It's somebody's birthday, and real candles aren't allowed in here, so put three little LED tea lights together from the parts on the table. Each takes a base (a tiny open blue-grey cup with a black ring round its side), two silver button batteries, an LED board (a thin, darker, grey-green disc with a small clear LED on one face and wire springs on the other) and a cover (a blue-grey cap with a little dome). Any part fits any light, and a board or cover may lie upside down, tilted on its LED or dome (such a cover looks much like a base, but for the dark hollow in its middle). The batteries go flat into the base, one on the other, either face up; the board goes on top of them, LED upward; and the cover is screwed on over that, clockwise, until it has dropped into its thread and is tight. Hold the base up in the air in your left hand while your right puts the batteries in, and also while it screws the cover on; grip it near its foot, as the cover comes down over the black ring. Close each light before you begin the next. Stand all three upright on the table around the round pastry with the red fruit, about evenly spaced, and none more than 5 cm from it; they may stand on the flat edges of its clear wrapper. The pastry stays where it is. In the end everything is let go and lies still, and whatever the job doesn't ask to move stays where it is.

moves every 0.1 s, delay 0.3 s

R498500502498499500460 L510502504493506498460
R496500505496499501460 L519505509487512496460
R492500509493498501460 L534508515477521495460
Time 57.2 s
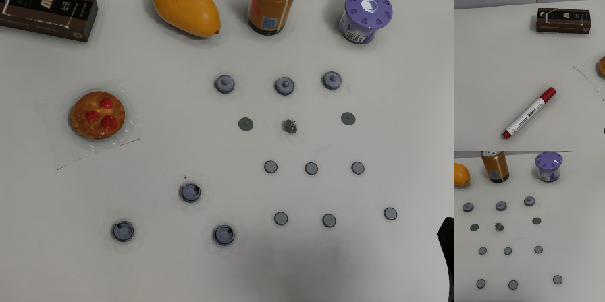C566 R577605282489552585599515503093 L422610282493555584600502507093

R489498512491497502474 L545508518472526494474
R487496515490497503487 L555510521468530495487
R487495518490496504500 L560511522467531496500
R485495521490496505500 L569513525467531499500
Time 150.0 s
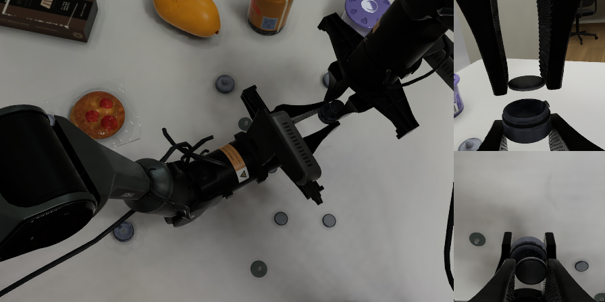C566 R556644331486599500550507414018 L556650332585505552552505415026

R500504499
R500502499
hold
R500502499
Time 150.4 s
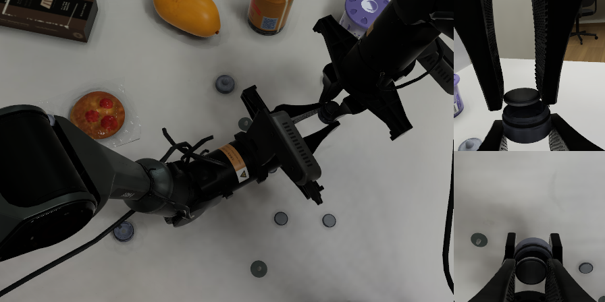C566 R555645331486599500550507414018 L556650332585505552552505415026

hold
hold
hold
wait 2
R500500500500500500514
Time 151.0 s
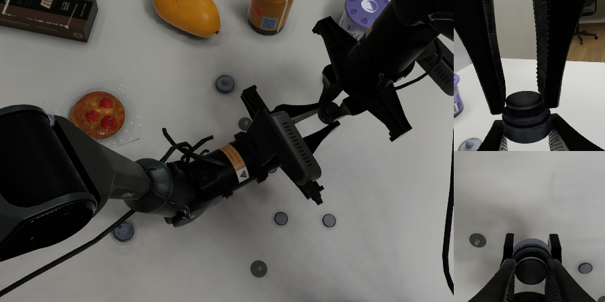C566 R555646331486599500550507414018 L556650332585505552552505415026

R500500500500500500508
hold
hold
R501494500
R502489500
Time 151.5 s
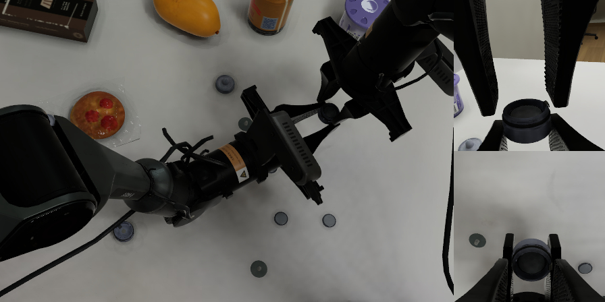C566 R555646331486599500550507414026 L556650332585505552552505415026

R508481489503503499507 L489503501502500502490
R515474478507505498507 L478506503503500504490
R523488458506509496500 L462507504504496508490
R530506446504510493500 L451506505504493511490
R526531445501505493500 L457499501498493507490
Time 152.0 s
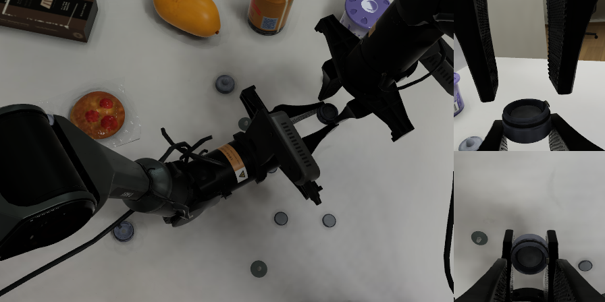C566 R556641328486599503548510413032 L554651332585507552552506415026

R521546451500499494500 L466493497491494501490
R506555463499481494500 L481492497492496498490
R494556473499467494500 L490496499495497498490
R487543488500462495500 L495500500
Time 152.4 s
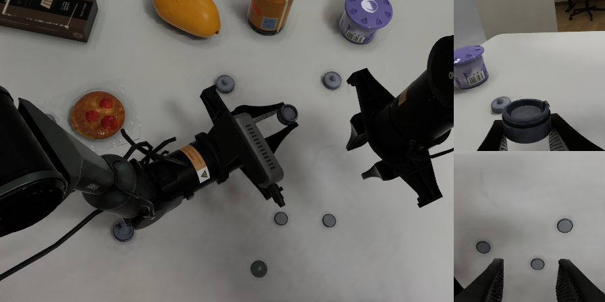C566 R565652306494600502543505410032 L539651332581515557556509418026

R486529498501465496500 L496501500
R490520503502477498500 L496501500
R496517503502487498500 L497501499
R500511502501494499500 L498501499
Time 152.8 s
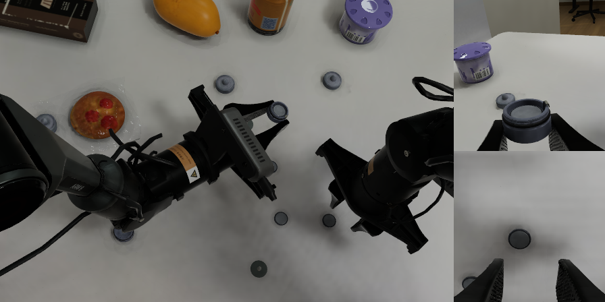C566 R562665301498600499570501428032 L538650332580515557557506418026

R501506501500497499500
R501502501
hold
hold
